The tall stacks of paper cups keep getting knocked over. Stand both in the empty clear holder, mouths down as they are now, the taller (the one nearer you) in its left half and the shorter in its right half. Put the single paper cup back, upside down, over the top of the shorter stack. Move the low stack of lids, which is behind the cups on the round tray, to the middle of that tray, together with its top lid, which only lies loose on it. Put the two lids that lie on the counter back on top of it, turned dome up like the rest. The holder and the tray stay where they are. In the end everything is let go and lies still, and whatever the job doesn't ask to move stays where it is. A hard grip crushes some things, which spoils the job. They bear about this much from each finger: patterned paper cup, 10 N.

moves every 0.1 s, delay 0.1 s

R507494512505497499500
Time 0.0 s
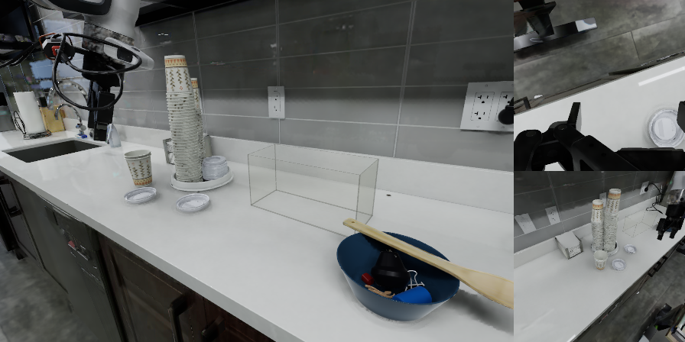C519 R411530392465594494443484580088e367438301

R515487523511495497500
R514487523510495497500
R517483529513495497500
R520481534515493497500
R520482535515493498500
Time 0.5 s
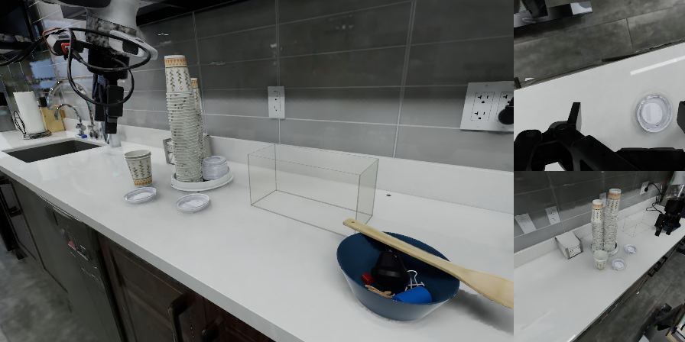C519 R416527398470595501438479575088e367438301

R522480537517492497500
R524480540519492497500
R521483535516493497500
R521482536518492497500
R522480538520490496500
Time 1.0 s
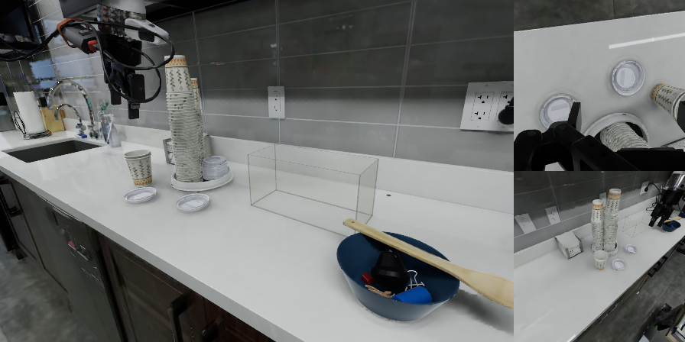C519 R423520409474595518430468564088e369438303

R517485530516492497500
R518484530517492496500
R519484532519492495500
R521482535522490494500
R522481536524490494500
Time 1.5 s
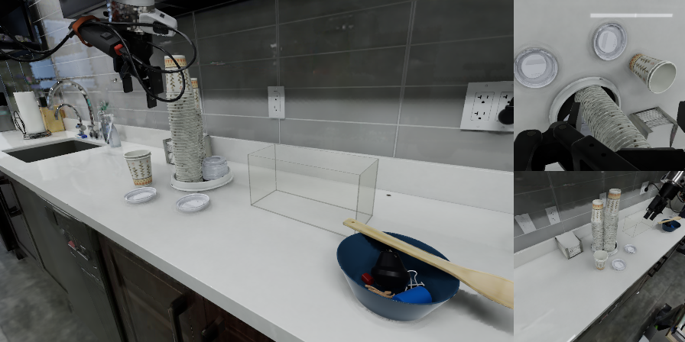C519 R430514420476590537422460548088e371438303

R522481535524490493500
R521482534524490493500
R520483532524490492500
R519484530525490492500
R518485528525491491500
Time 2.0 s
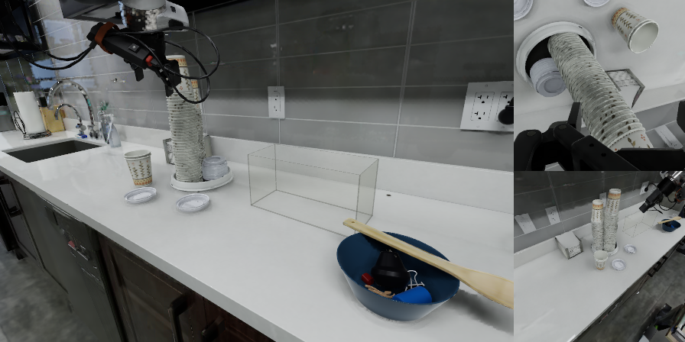C519 R436507432477577559414456525088e373438304

R518487526525492490500
R516489523524492489500
R514490521524493489500
R512492518524494488500
R511493515524495488500
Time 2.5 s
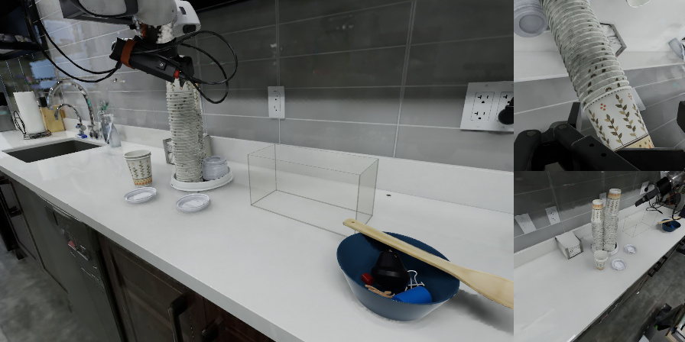C519 R442501441477558578408461502088e376438306

R510495512524496488500
R509496510524496487500
R508496509524497487500
R506496508523496487500
R503497505517497491500
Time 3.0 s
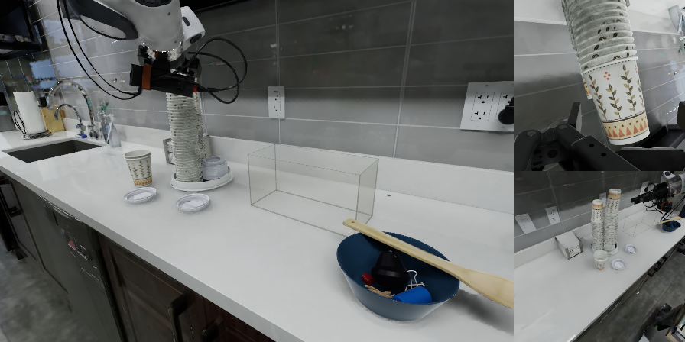C519 R446499446480534592404477488088e379439308

R503497504517497491500
R502495505518496491500
R501495504516497492500
R502496504516497492500
R503496505517497491500
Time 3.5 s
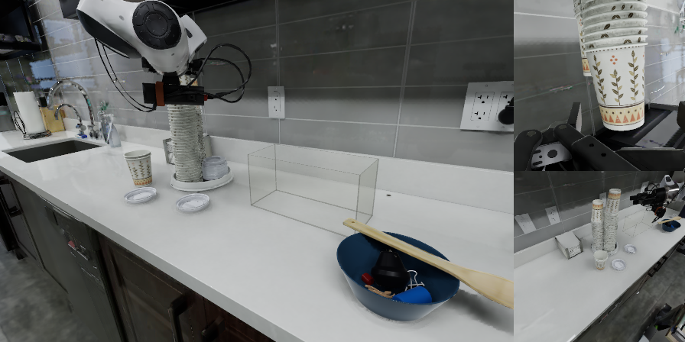C519 R447497448479517596402490481088e381439311

R502497504514498493500
R502499502509499496500
R501500500505499498500
R500498499503499499500
R500497499503500499500
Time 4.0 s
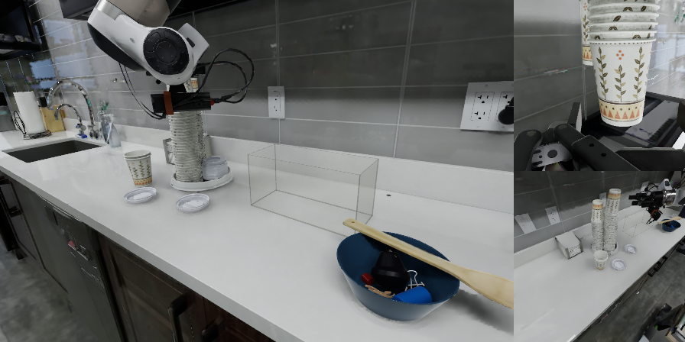C519 R447497449478507597402498478088e383440314

R500497499
R500498499
hold
hold
R499501499
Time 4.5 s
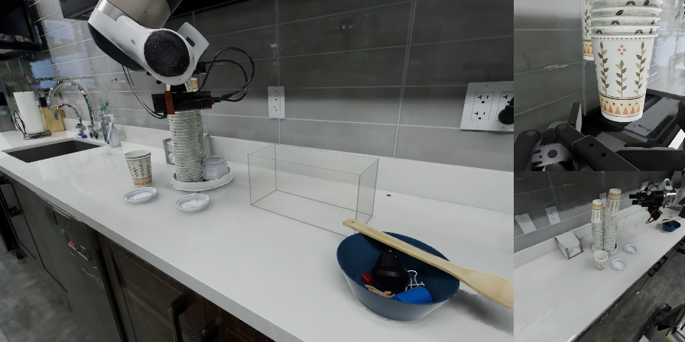C519 R448496449478505597402500478088e383440314

hold
hold
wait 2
R495501514
R491503528
R492504527
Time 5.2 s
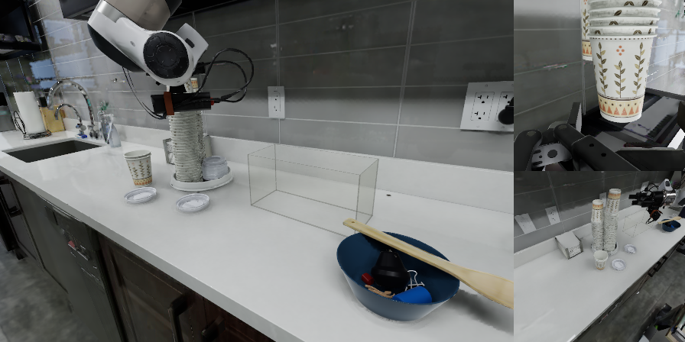C519 R447496450478504597402499478088e383440315

R492506537
R495507542
R498505539497501498500
R499505539497501498500
R501505537497501498500
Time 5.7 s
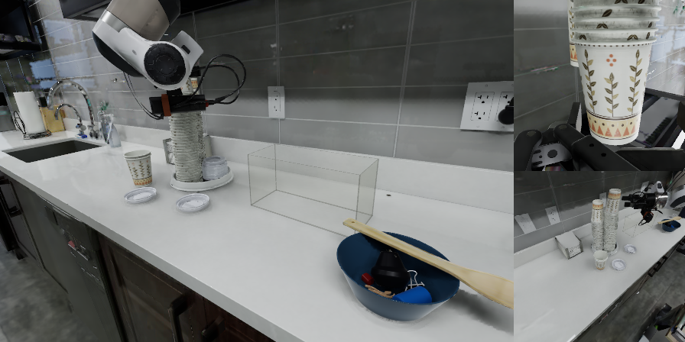C519 R441497460476503597403499476088e384441320

R503504534497502499500
R504504527498502499500
R504503524498502499500
R504503522498502499500
R504502521497502499500
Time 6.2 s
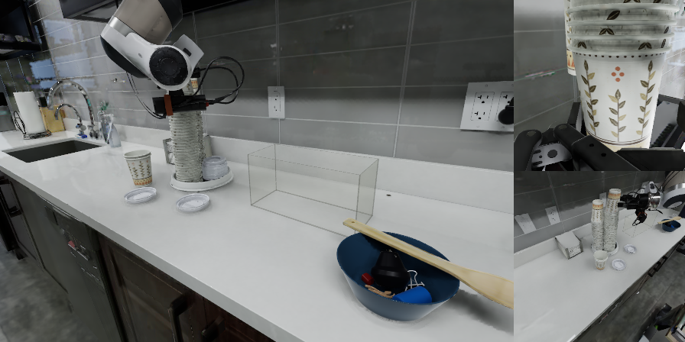C519 R440498468476503597403499476088e385442326

R503502520497502499500
R503502520497502499500
R503503519498502499500
R503503519498502500500
R504503516498502500500
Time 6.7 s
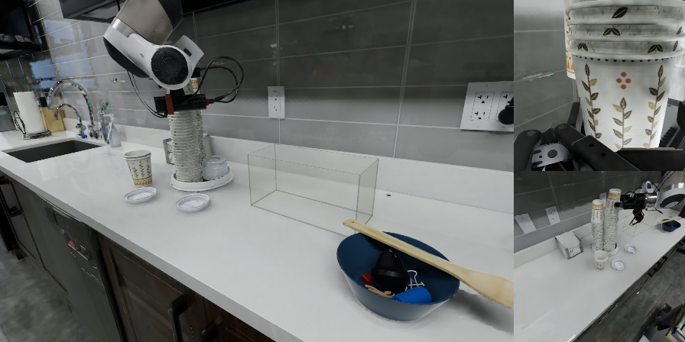C519 R439498472476503597403500476088e385443329

R505503514497502499500
R505502511497502499500
R505502510498502499500
R504502509498502500500
R504502508498502500500
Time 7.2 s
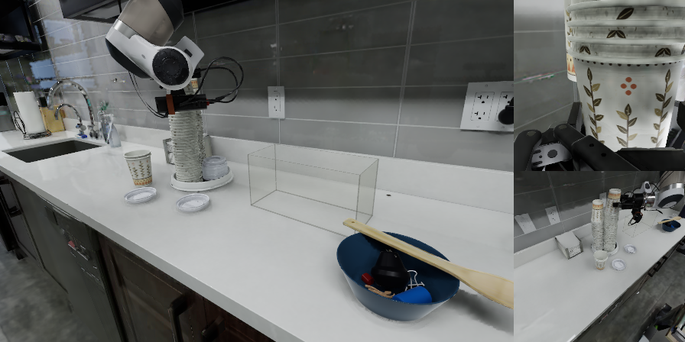C519 R439498474476503597403500476088e386443330

R503502507
R503501505
R503500503
R503500500
R502500499
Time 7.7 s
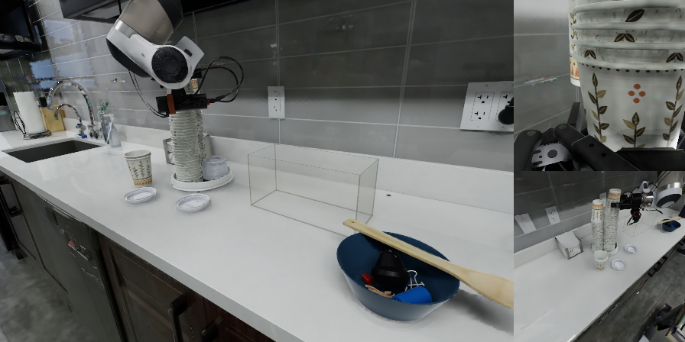C519 R440499476477505597403501477088e386444331

hold
hold
hold
hold
hold
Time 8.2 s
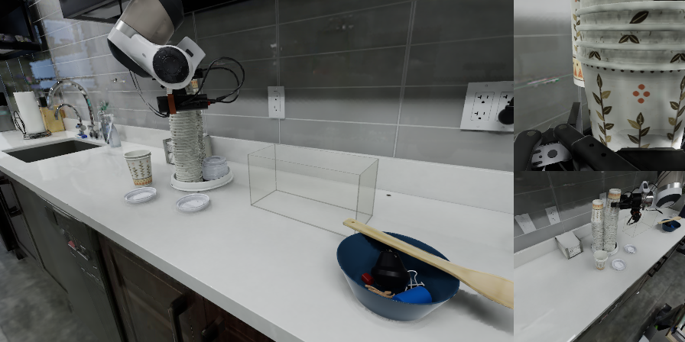C519 R440499476478505597402500478088e386444332

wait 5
R499499499500500500460
R499499499500500500460
R500499499500500500460
R500499499500500500470
R500499499500500500472
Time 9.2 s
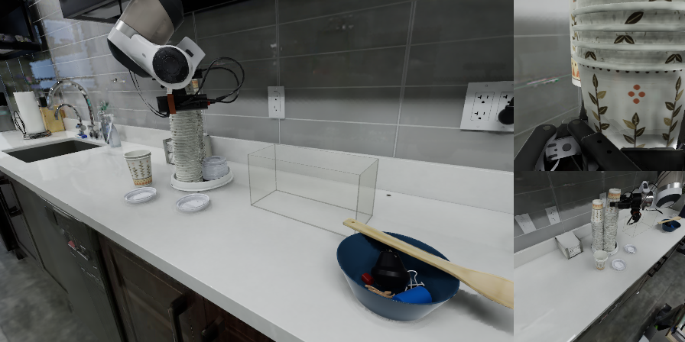C519 R440499476478505597403500478072e386444331

R500499499500500500472
R500499499500500500472
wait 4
R500480498
R500461498
R499437498
R499416498
R498430499
R497428498
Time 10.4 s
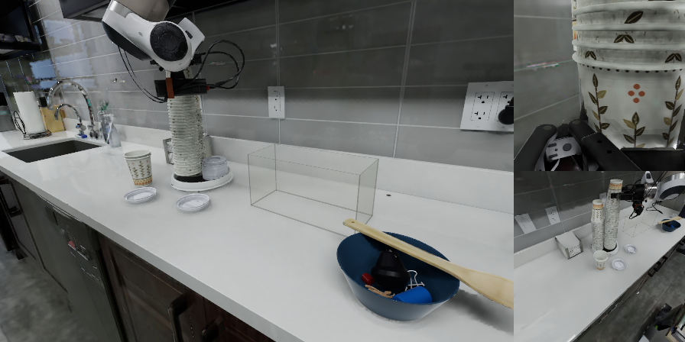C519 R441486475478505597403499478072e384442327

R497429499
R507440491
R516449483500501499490
R523461476500502499490
R534475473500505499490
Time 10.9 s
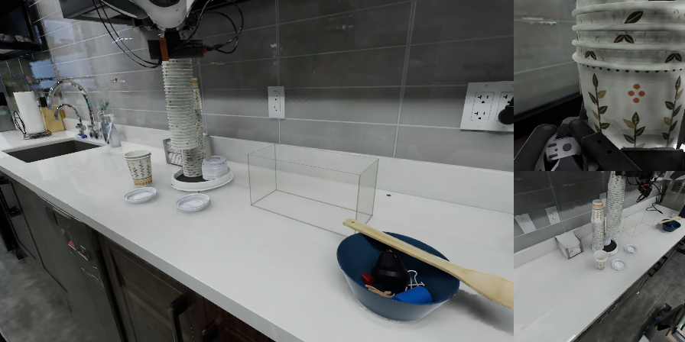C519 R443464472478505597402499478072e382440320

R539484474500506499490
R541489476500506499490
R531492483500504499490
R531492484500504500490
R532490484500505500490
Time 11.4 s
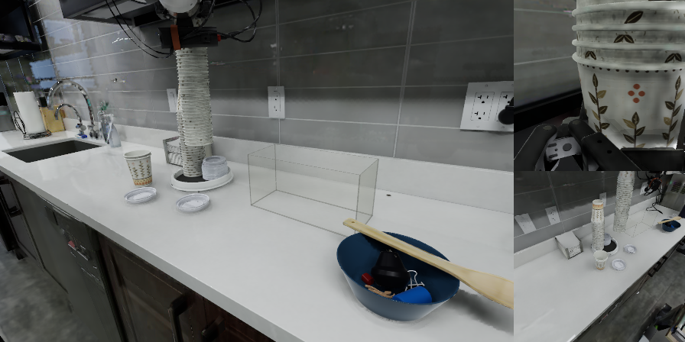C519 R458461462487505599401499487072e382440317

R537489482500505499490
R532489486500504499490
R535489486500505499490
R537490486500505499490
R541491485500506499490
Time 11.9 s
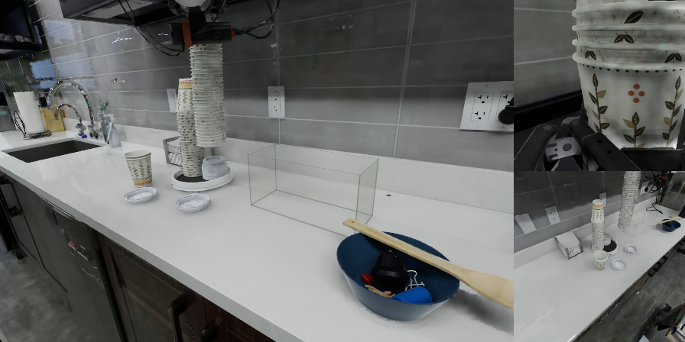C519 R470460455495505600400499495072e384440316

R535492489500505499490
R538493490500505499490
R540493491500505499490
R545493489500506499490
R539493493500505498490
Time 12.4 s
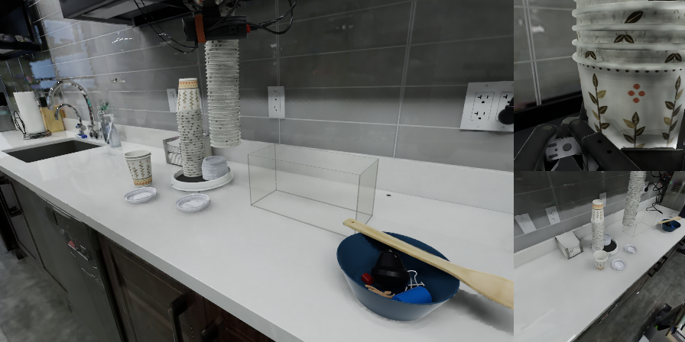C519 R483459447503505600400498503072e385440316

R540493492500505498490
R541493492500505499490
R545493490500506499490
R539493493501505499490
R541493492501505499490
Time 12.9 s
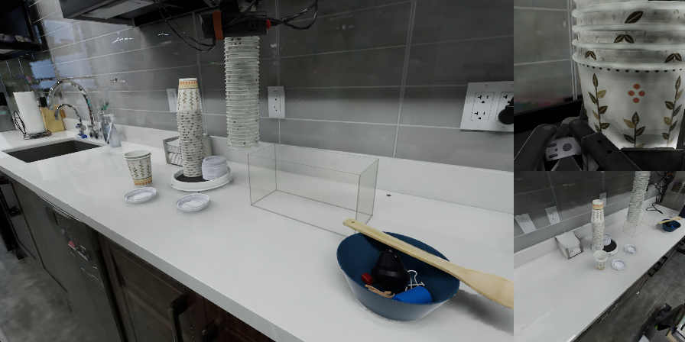C519 R497460440512506599401499512072e388441318

R542493492501505499490
R543492492501505499490
R540492493502504499490
R535492496502504499490
R529491499502503499490
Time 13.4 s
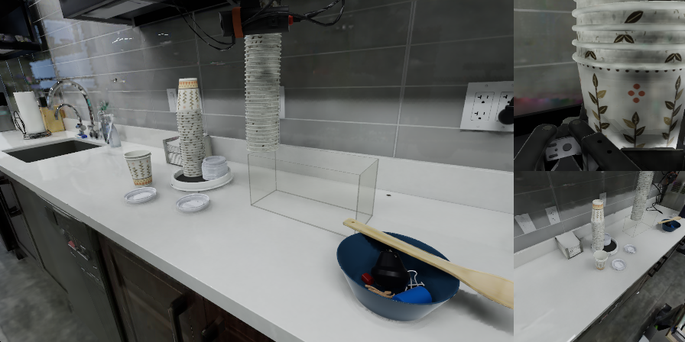C519 R511460434520507598402499520072e392443321

R524491501
R521491502502501498490
R518491503
R516491503502500498490
R514491503
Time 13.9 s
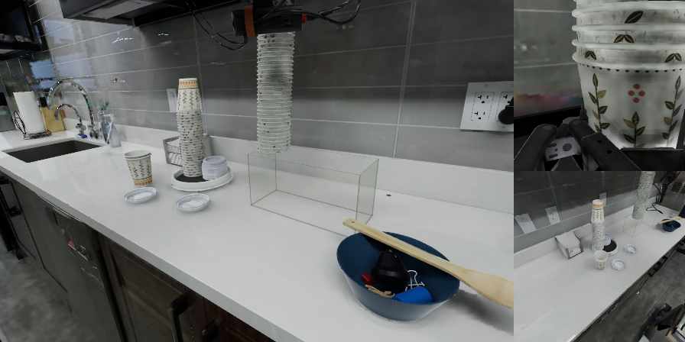C519 R518461431524507597403499524072e394444323

R513491503502500499490
R513491503
R511491504
R509491506
R506491507
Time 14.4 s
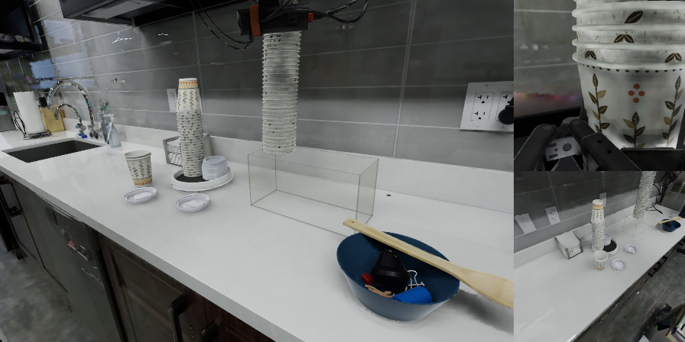C519 R522461429526507596403499526072e395445324

R504491508
R503491508502498498490
R503491507502498498490
R503493506
R503496504
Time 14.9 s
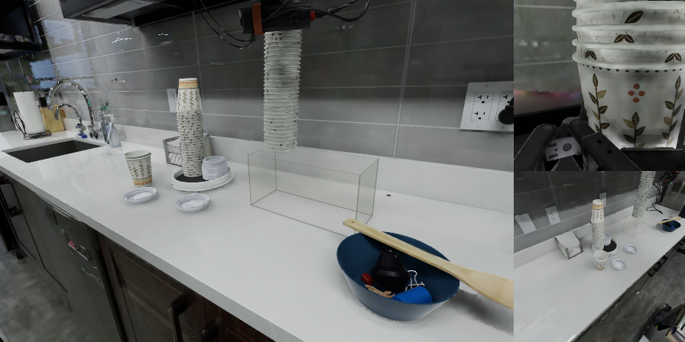C519 R522459430525506597403499525072e396445325

R502498502
hold
hold
hold
hold
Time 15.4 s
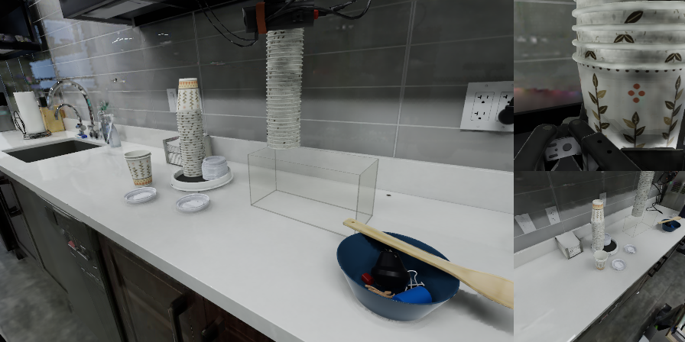C519 R523458431525505597403500525072e397446326

hold
R499505495
R500510491
R500519491
R499528492
R498540495
R496548497
R496544498
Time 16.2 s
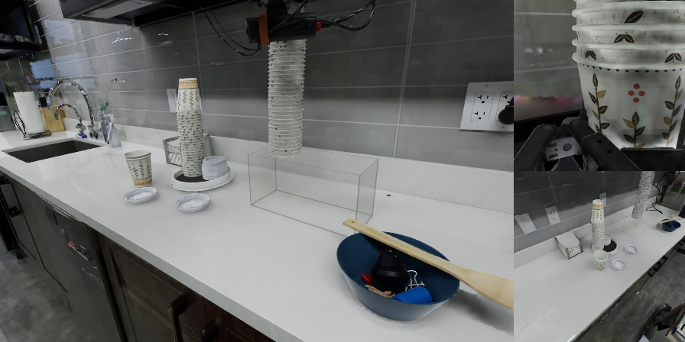C519 R524465429525505597403500525072e398446326

R495546498
R495546497
R494541497
R494543497
R494541497
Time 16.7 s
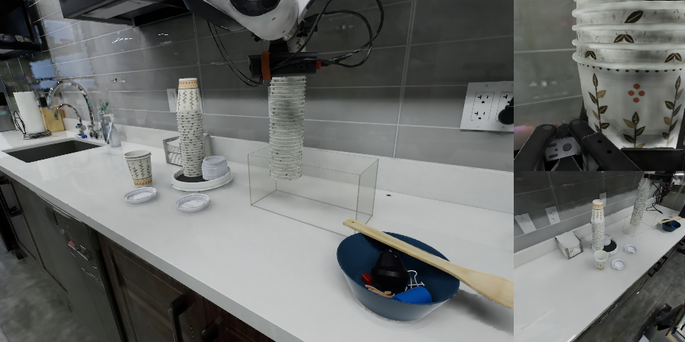C519 R525481429525506597403499525072e400448329

R493538497
R493531498
R493525498
R493521498
R493518498
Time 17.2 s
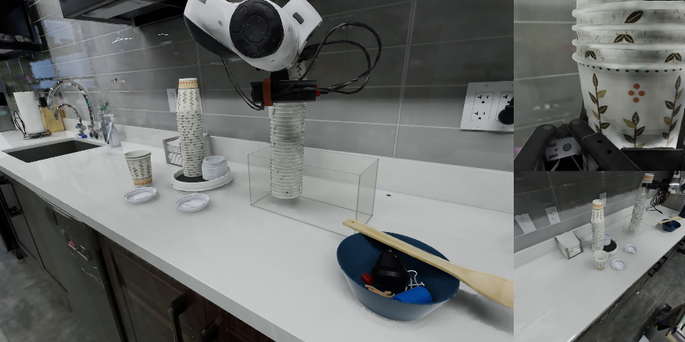C519 R525493429525506597403500525072e403450331

R493516498
R493515498
R493514498
R493513498
R493513498
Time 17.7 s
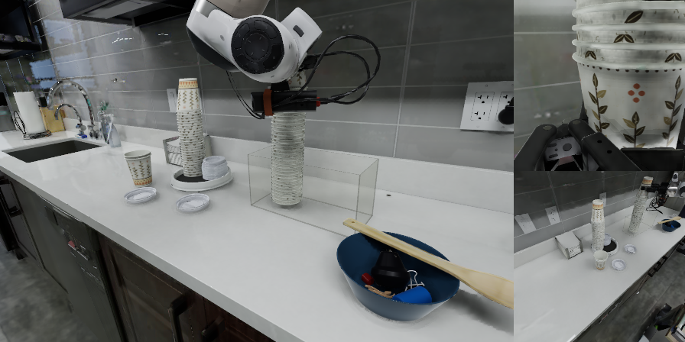C519 R525498429525506597403500525072e404450332

R492511498
R492508498
R492506498
R492504498
R493503498
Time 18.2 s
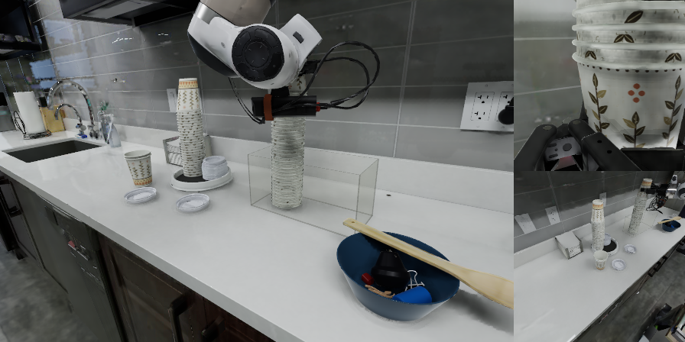C519 R525500429525506597403500525072e404451333

R493503498
R494501497
R495499497
R495499498
R496499498
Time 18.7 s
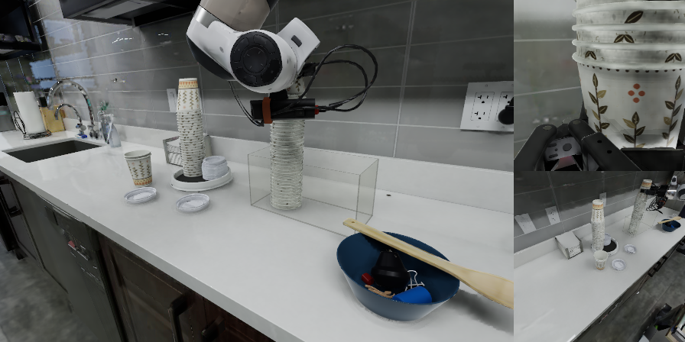C519 R524501429525505597403500525072e404451332

R498499499
hold
hold
hold
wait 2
R501500500499500500517
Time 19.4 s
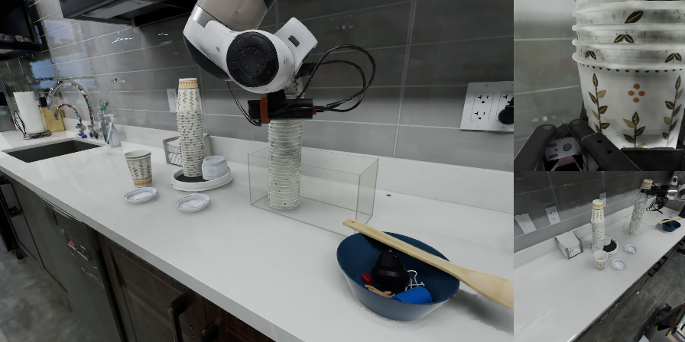C519 R523501429525505597403500525072e403450331

R501500500499500500517
R501500501499500500517
R501502501499500500509
R502508501
R502511502
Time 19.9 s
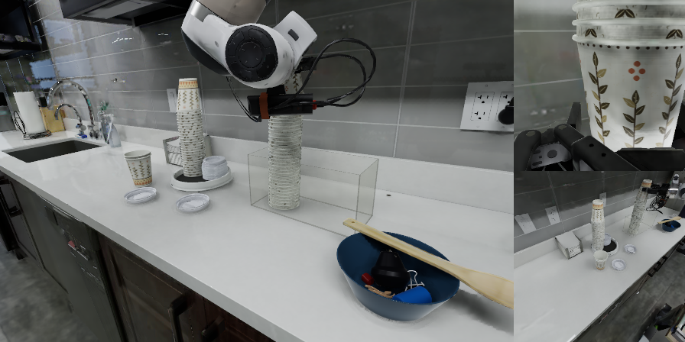C519 R523498428525503597403501525088e403449330

R502512502
R502511501
R502509501
R502505501
R502502501
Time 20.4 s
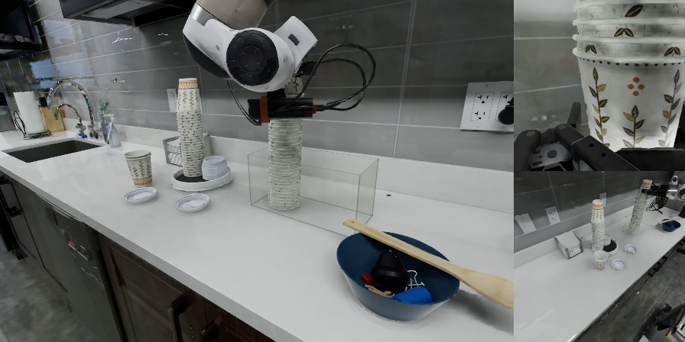C519 R523501429524505597403500524088e403450331

R498499486
R494498472
R491497465
R481495457502501502500
R471493454503502503500
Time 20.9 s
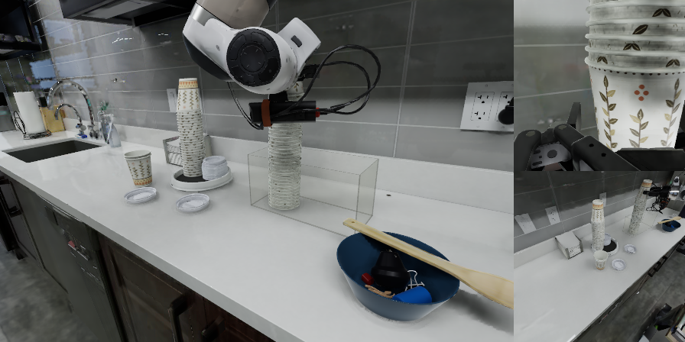C519 R524503424526508596403501526088e403449329

R463492452504502504500
R465491461504501503500
R457493475504502504500
R449495488504502505500
R442498497503503507500
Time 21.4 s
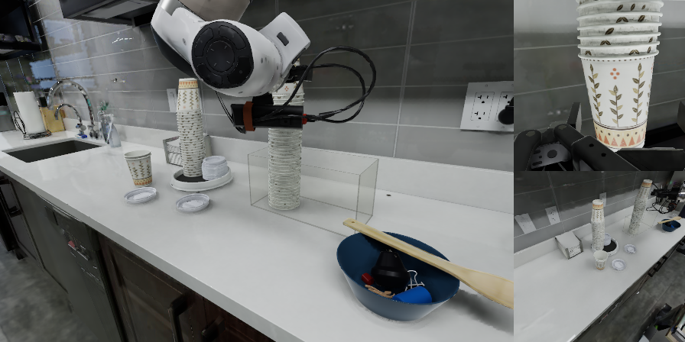C519 R517503412528508596404495529088e396444321

R441499509503500505500
R444498518503497503500
R449498523504495501500
R463498517503497500500
R467500519503496499500
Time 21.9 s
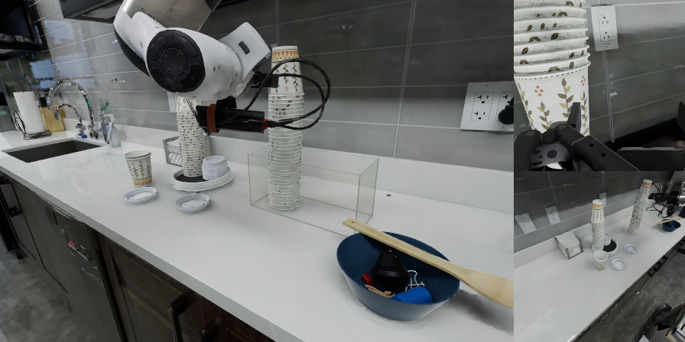C519 R499505418524509597404489525088e389441315

R467499522503495499500
R464499527503493498500
R470497523504495498500
R470498525504494498500
R470499526504493498500
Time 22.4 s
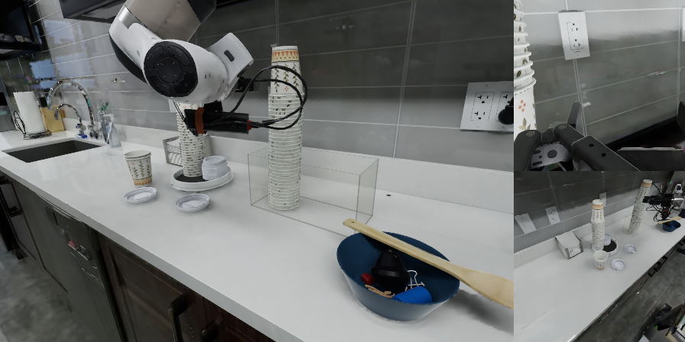C519 R488507428516510598402490516088e388441316

R468501531504491498500
R474501526504492498500
R475502528504492498500
R476502531504491497500
R474501536504490497500
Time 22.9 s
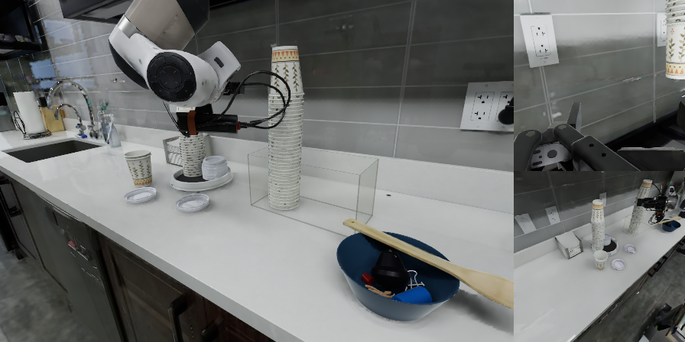C519 R477509438506509599401491507088e388441319

R480500531504492497500
R479501533504491497500
R478501534504491497500
R475501538504490497500
R480500532503491497500
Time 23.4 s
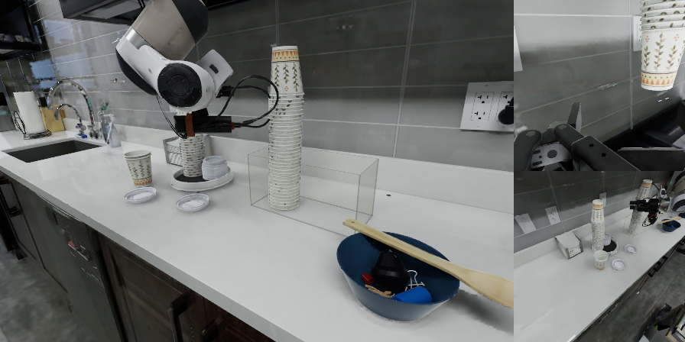C519 R467511449495508600400494495088e389443324

R479501533503491497500
R478501534503490497500
R476502534503489497500
R478502531503490498500
R482502528503491498500
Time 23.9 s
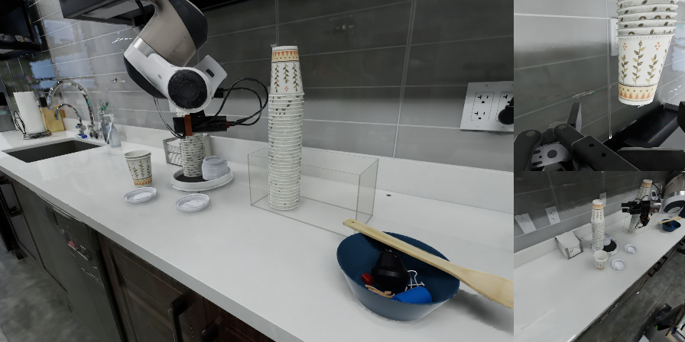C519 R457513461484508598401496485088e391445330

R486501524503493498500
R489499520503494498500
R490498516503494498500
R491497513503495498500
R493497511503495499500
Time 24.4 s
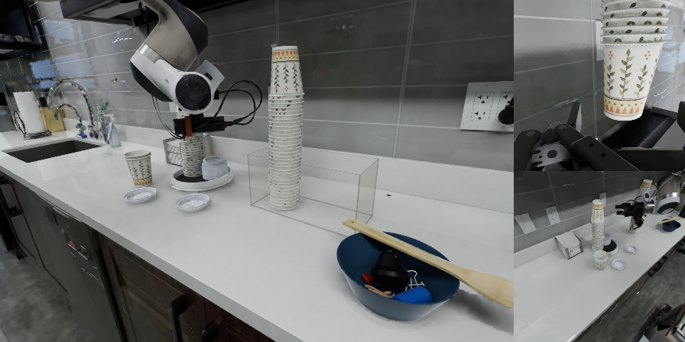C519 R452515468478508597402498478088e392447335

R493497511503496499500
R493498510503496499500
R493498510503496499500
R494497509503496499500
R496497506503496499500
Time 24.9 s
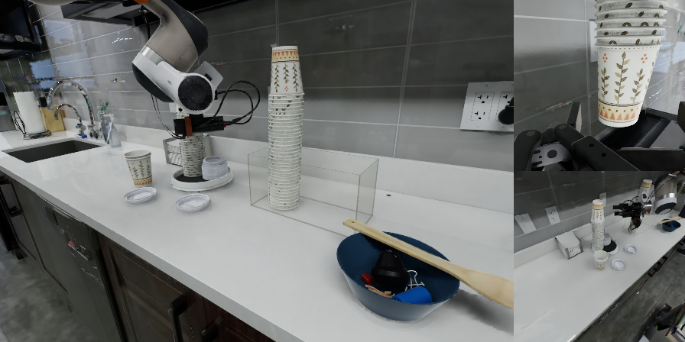C519 R450515471475508597403498475088e393448337

R498496504503497499500
R499496503502498499500
R499496502502498500500
R499496502502498500500
R499497501
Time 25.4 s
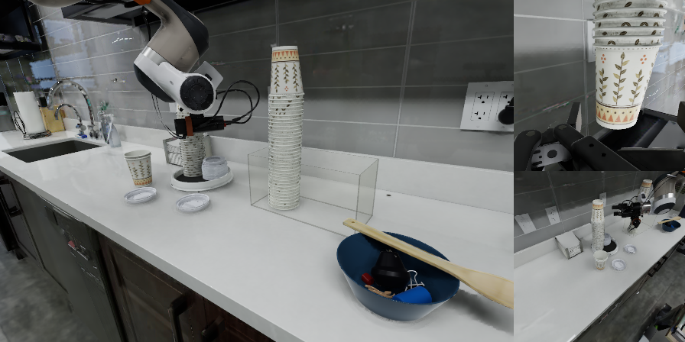C519 R449515473474507596404499474088e393449338

hold
hold
R502500499
R502499499
hold
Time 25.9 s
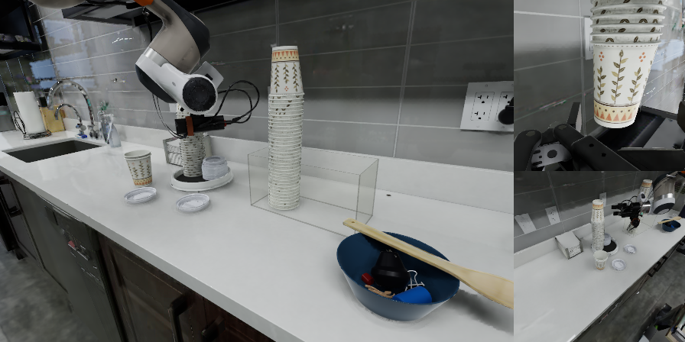C519 R449514473472506596404499472088e394449339

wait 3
R494501512
R489502525
R485503537
R484504544
R490505538
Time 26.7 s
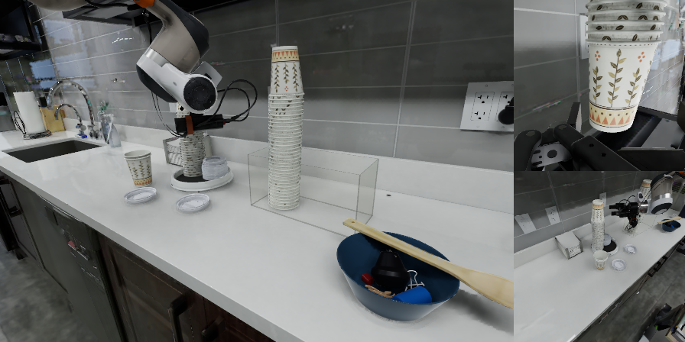C519 R446514478470506595405500470088e394450341

R494505535500503501500
R498504531500504501500
R500503528500504501500
R501502522499504501500
R501502520499504501500
